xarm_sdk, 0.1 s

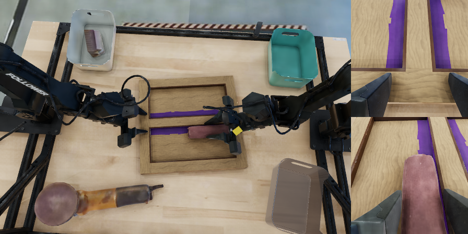R -24 -76 40, -10 82 -56, 99 12 0, 38. L -8 134 35, 9 -71 -70, -99 -13 0, 55. Camera -276 25 795, 36 1 -93, 6 -100 1
right.set_servo_cartesian([-23.6, -75.7, 39.8, -179.7, -55.8, 96.7])
right.set_gripper_position(408)
left.set_servo_cartesian([-8.3, 134.1, 34.6, 179.8, -45.6, -82.6])
left.set_gripper_position(590)

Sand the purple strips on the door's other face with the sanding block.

right.set_servo_cartesian([-23.0, -77.2, 39.4, -179.8, -56.8, 96.8])
right.set_gripper_position(0)
left.set_servo_cartesian([-8.2, 136.3, 31.8, 179.8, -44.5, -82.9])
left.set_gripper_position(592)
